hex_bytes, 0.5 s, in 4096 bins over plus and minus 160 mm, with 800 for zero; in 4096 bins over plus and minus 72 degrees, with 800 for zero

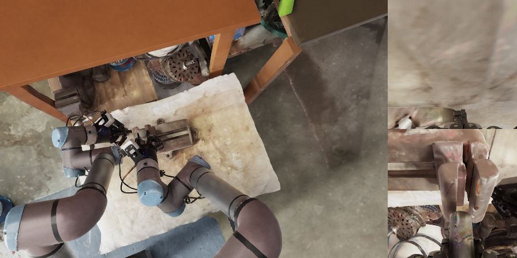R -182 1264 239, -19 64 74, -97 0 -25, 31. L -262 1433 286, 74 64 20, -25 0 97, 0. Camera 1452, 1 98 20, 100 -1 0

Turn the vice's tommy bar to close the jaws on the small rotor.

800800800800800800FFD8C27AE704800800800FFF
